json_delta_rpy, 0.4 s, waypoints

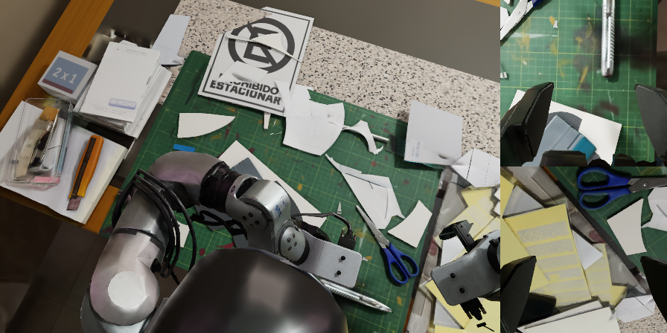R 272 -246 131, -1 0 -100, 61 79 -1, 81. L 169 -63 89, 6 -54 -84, -99 -11 0, 64. Camera 98 30 718, 26 14 -96, 47 -88 0

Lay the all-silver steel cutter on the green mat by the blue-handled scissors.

{"right": {"grip": 1.00}, "left": {"position": {"x": 0.3, "y": 0.1, "z": 2.0}, "rotation": {"roll": -0.4, "pitch": 0.4, "yaw": 0.0}, "grip": 0.79}}
